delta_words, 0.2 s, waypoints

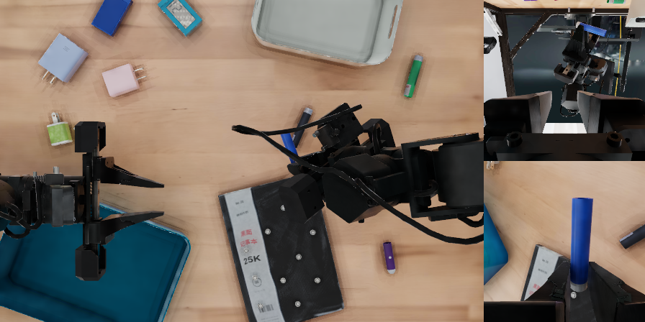R 85 759 -39, -59 80 2, 72 52 46, 14. L -99 682 -76, 100 3 -1, 1 0 100, 29. Camera 858, 1 100 -4, 100 -1 0

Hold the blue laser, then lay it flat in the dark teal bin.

R left 17 up 9 near 5 tipaway 5 ccw 6 tipleft 6 close 14 L right 1 away 1 tipaway 0 close 1
